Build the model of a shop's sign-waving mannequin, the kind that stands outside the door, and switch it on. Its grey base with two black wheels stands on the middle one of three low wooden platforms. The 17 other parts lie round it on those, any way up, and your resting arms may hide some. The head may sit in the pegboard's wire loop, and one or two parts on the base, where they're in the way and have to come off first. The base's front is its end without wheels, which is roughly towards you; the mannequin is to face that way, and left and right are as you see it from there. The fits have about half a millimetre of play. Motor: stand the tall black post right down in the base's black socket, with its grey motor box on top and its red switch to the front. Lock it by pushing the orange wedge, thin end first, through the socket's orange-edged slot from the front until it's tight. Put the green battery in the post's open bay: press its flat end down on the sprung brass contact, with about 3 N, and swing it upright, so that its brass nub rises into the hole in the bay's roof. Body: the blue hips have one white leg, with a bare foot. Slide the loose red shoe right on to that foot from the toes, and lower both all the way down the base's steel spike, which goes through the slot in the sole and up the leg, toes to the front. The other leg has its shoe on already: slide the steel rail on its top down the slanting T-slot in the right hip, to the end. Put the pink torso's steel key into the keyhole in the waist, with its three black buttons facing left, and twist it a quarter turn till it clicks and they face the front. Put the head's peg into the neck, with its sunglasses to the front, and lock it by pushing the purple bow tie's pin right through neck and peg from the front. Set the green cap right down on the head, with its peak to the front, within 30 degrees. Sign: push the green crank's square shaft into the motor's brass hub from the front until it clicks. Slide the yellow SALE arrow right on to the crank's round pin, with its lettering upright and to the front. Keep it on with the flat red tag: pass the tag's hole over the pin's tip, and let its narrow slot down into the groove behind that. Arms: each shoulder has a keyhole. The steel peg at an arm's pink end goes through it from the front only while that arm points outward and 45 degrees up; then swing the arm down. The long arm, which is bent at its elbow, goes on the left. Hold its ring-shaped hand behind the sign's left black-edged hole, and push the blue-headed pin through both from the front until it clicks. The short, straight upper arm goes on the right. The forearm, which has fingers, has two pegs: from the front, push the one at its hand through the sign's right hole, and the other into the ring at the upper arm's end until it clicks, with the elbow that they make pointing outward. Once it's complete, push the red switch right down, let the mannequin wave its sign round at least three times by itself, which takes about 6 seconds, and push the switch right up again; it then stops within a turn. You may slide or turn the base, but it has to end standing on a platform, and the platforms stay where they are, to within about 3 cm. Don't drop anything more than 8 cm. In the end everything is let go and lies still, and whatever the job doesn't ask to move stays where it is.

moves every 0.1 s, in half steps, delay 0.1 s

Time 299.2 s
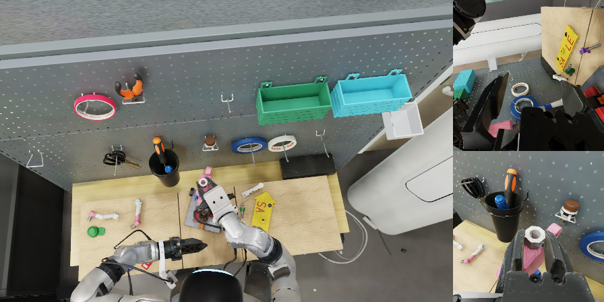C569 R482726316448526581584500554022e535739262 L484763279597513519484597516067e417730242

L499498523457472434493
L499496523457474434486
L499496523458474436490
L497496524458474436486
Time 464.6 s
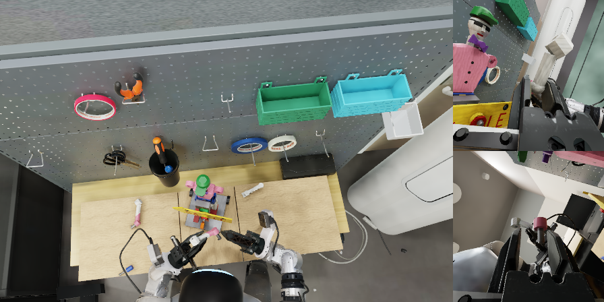C569 R497744283414456526463589528031e543750232 L487737281568449553548476415016e436748219

R495500491496496505500 L504496495
R495500491497496504500 L501496497
R495500491 L501496497
R495500491 L501494497
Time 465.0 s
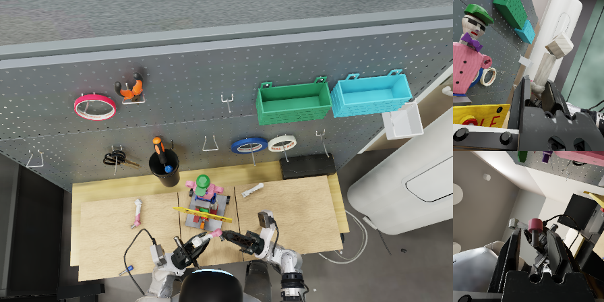C569 R497744283414456525462589527031e543750232 L487737281569450552547476415016e437749219

R495500491 L501496497
R494500492 L501496497
R495500491 L501496497
R495500491 L501496497
R495500491 L499496498
R495500491 L499496498
R495500491 L499496498
R496500493 L501496497
R498500496 L501496497
L501496497
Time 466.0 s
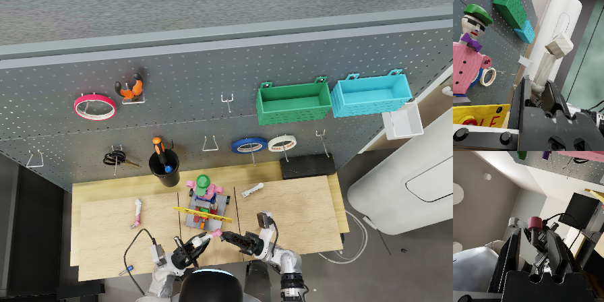C569 R497744282414455525461588526031e543750232 L487737281569450552547476415016e437749219

L500496500
L502496499
hold
R488496504498502501500
R479490507
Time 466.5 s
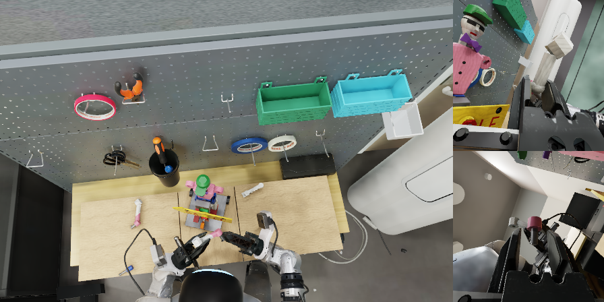C569 R496744283414455525461588526031e543750232 L487737281569449552547476415016e437749219

R477488507
R480490506
R483490506
R483488506501502502500
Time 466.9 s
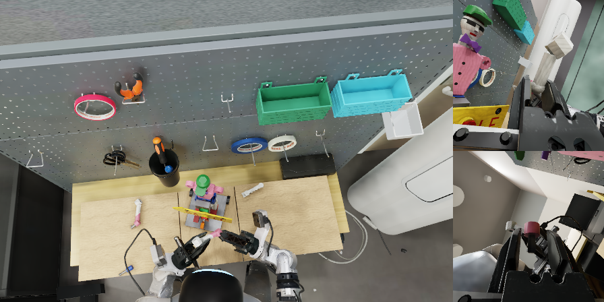C569 R492743284415455526461589526031e540751232 L487736281568449552547476415016e437749219

R488492504
R488492504
R488492504
R486492503
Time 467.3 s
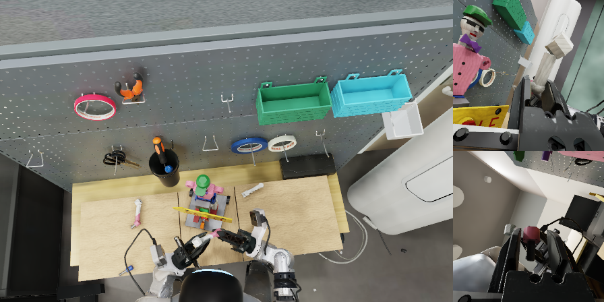C569 R491742284415455527461589526031e539751233 L487736281568449552547476415016e437749219

R492492502
R496494500
R497496499
R497496499
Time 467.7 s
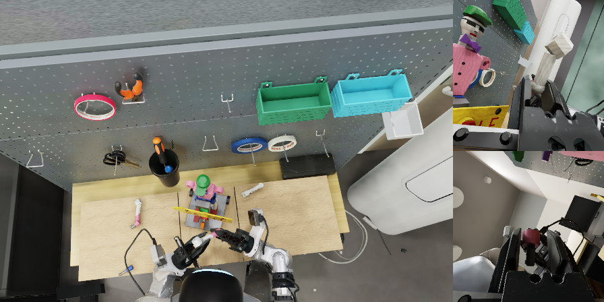C569 R490741285415455527461588526031e538752233 L487736281568449552547476415016e437749219

R497496499
R498496501
R497496499
R497496499
R497496499
R497496499
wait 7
R501498502
R503498501497500499500
R503498501497500499469
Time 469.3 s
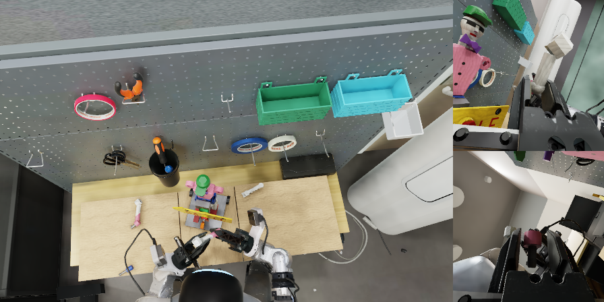C569 R490741285415455527461589526031e538752233 L487736281568449552547476415016e437749219

R502498499500500500469
R500502500499500498483
R500502500499500498483
R500502500500500500483
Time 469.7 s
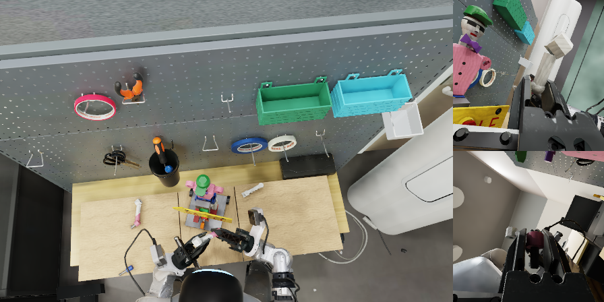C569 R490740285415455527461589526019e538752233 L487736281568449552547476415016e437749219

hold
hold
hold
hold
L500500500500500500514
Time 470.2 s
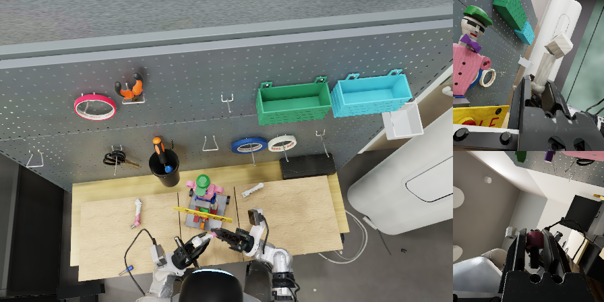C569 R490740285415455527461588526019e538752233 L487736281568449552547476415016e437749219

L500500500500500500512
L498500501500498500510
hold
hold
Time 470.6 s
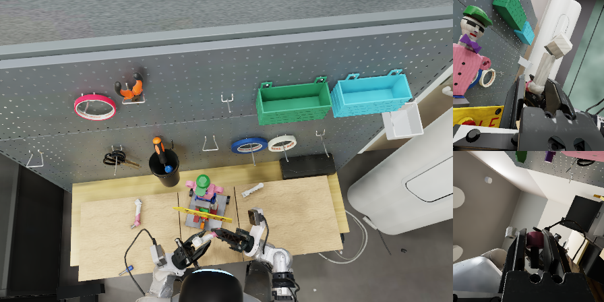C569 R490740285415455527461588526019e538752233 L487736281568449552547476415026e437749218

hold
L490508494
L483512489
L484514490
L483514493
L484514490
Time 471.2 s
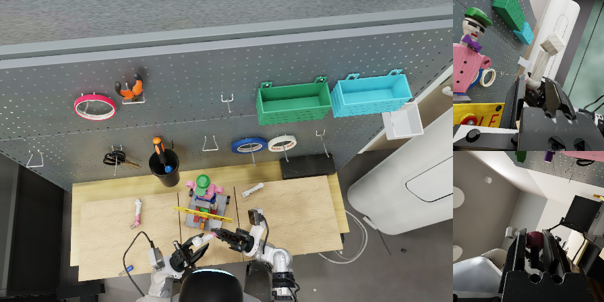C569 R490741285415455527461588526019e538752233 L485737279568448552547477415026e437748217

L484514490
L485514492
L486514494
L485514492
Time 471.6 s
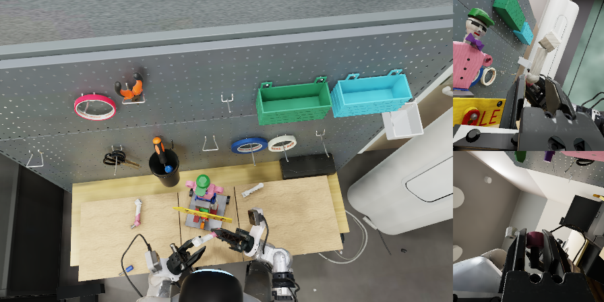C569 R490741285415455527461588526019e538752233 L483739277568448552547477415026e436748216

L486512494
L489510497
L493508499
L496506500
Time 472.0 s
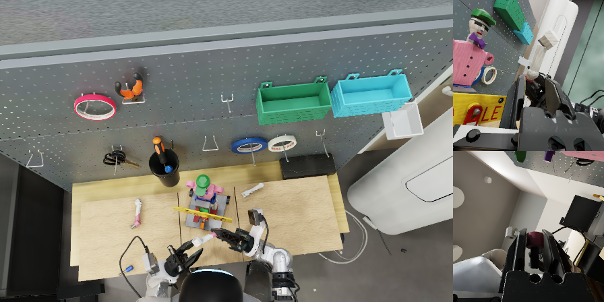C569 R490741285415455527461588526019e538752233 L481740276568448552547477415026e436747216

L496506502
L498506501
L498506501
L498506501
L498506501
L498506501
L498504501
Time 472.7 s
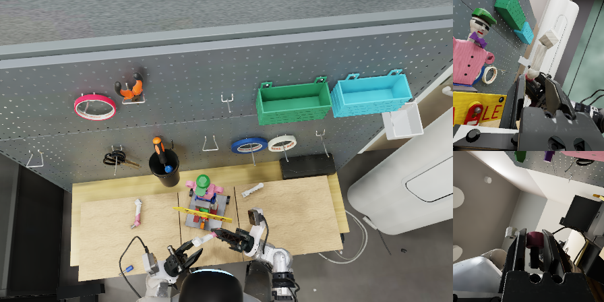C569 R490741285415455527461588526019e538752233 L481740276568448552547477415026e436747216

hold
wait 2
R516498501510506497490 L498526505486512507500
R532494501521510493490 L500550509472524515500
R550490492536514491490 L500582513453536522500
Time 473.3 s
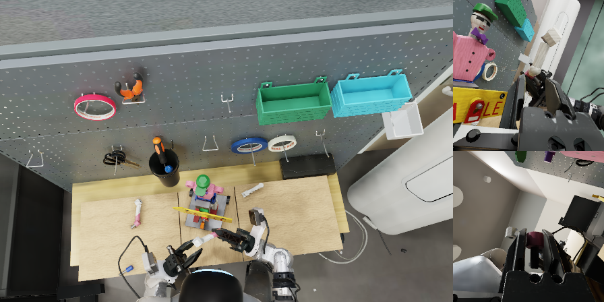C569 R492740285414455526463588531019e540751232 L481744277573455551544473414026e433746218

R557488484543512487490 L501594515445542524500
R556496464551504481490 L499604516440546527500
R554502452557496475490 L499606516438546528500
R527528457557494462490 L497590511447538523500
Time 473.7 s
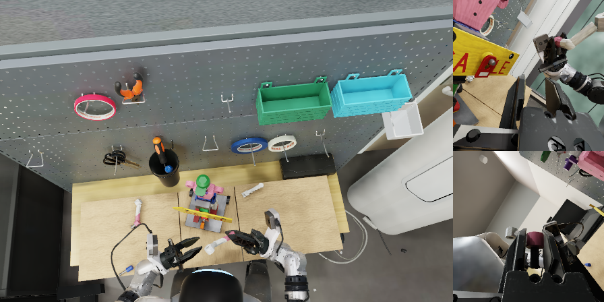C569 R502740280410459517474579555019e547749230 L481761280591484539527452417026e426744226

R501550468556496451490 L497572506456528518500
R481564485559500445490 L495542503473514509500
R477570494561504444490 L496520502487506505500
R476566506566504445490 L497504504
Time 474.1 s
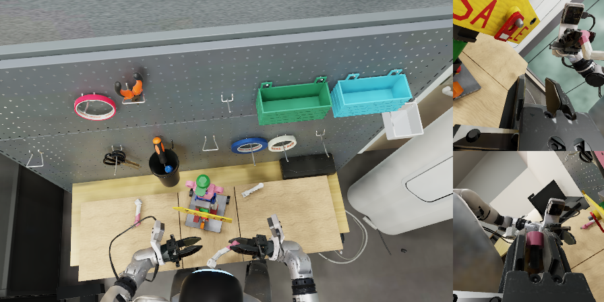C569 R500748276401484505494562578019e551747229 L481770280596498529521438425026e425743233

R475560513569506446490e510494506 L498498505
R477550516572504452490e508496507 L497498508
R475538517575500457490 L497498508
R472524516578498464490 L497498508
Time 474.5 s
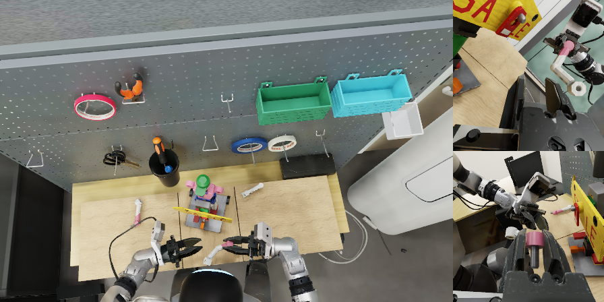C569 R496757278401512506509525596019e552747230 L481771280596498529521437425026e425743233

R473518514580496468490 L497496506
R471506508583492473490 L497496506
R468500503585488476490 L498496505
R471494497570486484490 L498496505
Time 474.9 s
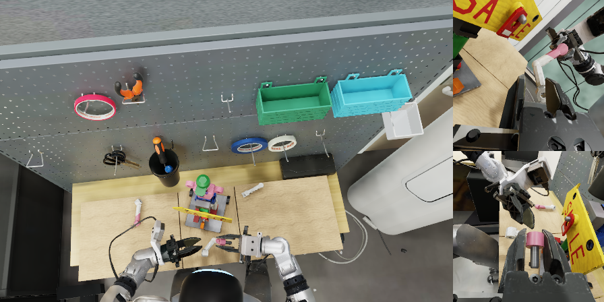C569 R490759279404525511505477597019e551747231 L481770280596498529521437425026e425743233

R477492494555486489490 L498498505
R488494495531492495490 L498498505
R495496498515496499490 L498496505
L498496505
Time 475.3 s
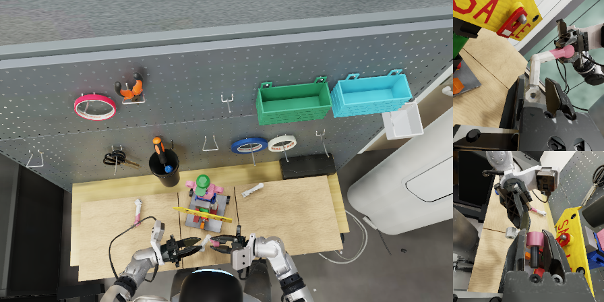C569 R487758278404527510497455589019e550748232 L481770280596498529521437425026e425743233

L498496505
L498496505
L498496505
L498496505
